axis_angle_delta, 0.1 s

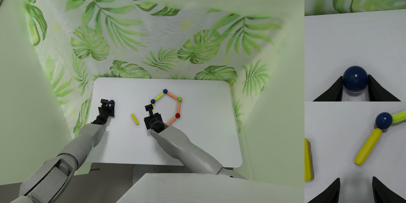R 437 82 64, 54 20 -82, 35 -94 0, 44. L 553 358 19, 88 -16 -45, -18 -98 0, 34. Base. Head 0 66. Camera 159 63 984, 39 1 -92, 0 -100 -1

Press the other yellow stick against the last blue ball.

right position: -0.4 3.0 0.0; rotation: 0.01 0.12 0.99 3.8; gripper: 4.5
left position: 0.0 0.0 0.0; gripper: 2.6
base: 0.0 0.0 0.0
head: -0.1 0.1
